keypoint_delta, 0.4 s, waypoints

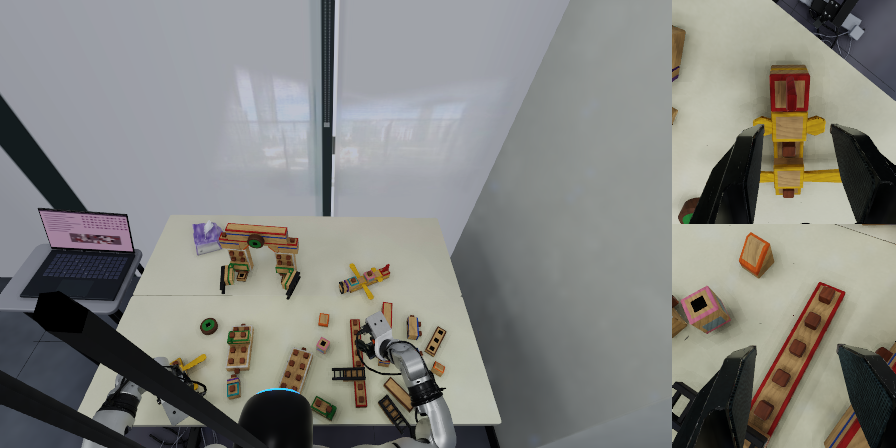R 105 901 396, -46 68 57, 84 12 53, 47. L -370 913 244, 0 100 0, -81 0 -59, 40. Camera 1000, 2 73 68, 100 -2 0

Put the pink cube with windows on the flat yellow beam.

R406494535518545403483534451 L500496501497500497504500502
